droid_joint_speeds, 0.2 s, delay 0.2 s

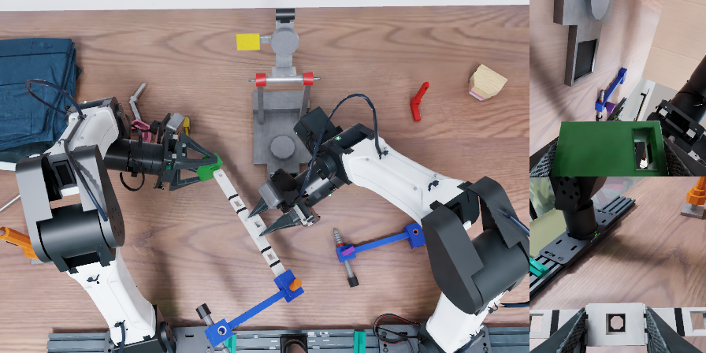R joints 32 109 69 -48 -71 -88, 203 64 138, -49 81 -34, 86 52 0, 34. L joints 11 119 76 -77 65 20, 319 161 112, -2 -93 -36, 21 -36 91, 54. Camera 22 55 891, 33 0 -94, -1 -100 0

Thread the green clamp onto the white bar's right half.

[0.00, 0.00, 0.00, 0.00, 0.00, 0.00, 1.00, 0.02, 0.06, 0.01, -0.04, 0.00, 0.00, 0.52]
